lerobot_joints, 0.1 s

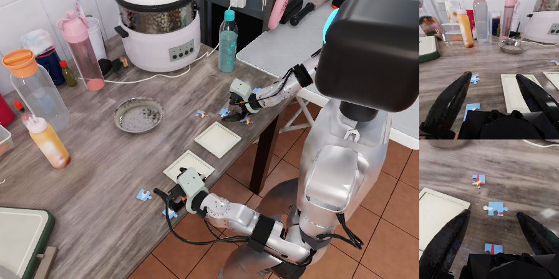R joints -45 -72 77 -8 93 2 -31, 333 -194 25, 75 6 -66, 7 -100 0, 78. L joints 2 10 3 -10 -7 14 -15, 337 160 76, 95 -22 -22, -23 -97 -2, 78. Camera 57 466 741, 30 -56 -78, -88 -47 0
{"right_j1.pos": -44.5, "right_j2.pos": -72.2, "right_j3.pos": 76.7, "right_j4.pos": -8.0, "right_j5.pos": 93.5, "right_j6.pos": 2.0, "right_j7.pos": -31.5, "right_grip.pos": 100, "left_j1.pos": 2.3, "left_j2.pos": 10.4, "left_j3.pos": 2.7, "left_j4.pos": -9.9, "left_j5.pos": -6.8, "left_j6.pos": 14.3, "left_j7.pos": -15.4, "left_grip.pos": 100}

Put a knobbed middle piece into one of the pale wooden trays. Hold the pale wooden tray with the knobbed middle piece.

{"right_j1.pos": -44.8, "right_j2.pos": -72.7, "right_j3.pos": 76.0, "right_j4.pos": -7.5, "right_j5.pos": 93.8, "right_j6.pos": 2.3, "right_j7.pos": -31.0, "right_grip.pos": 100, "left_j1.pos": 2.3, "left_j2.pos": 10.4, "left_j3.pos": 2.7, "left_j4.pos": -9.9, "left_j5.pos": -6.8, "left_j6.pos": 14.3, "left_j7.pos": -15.4, "left_grip.pos": 100}
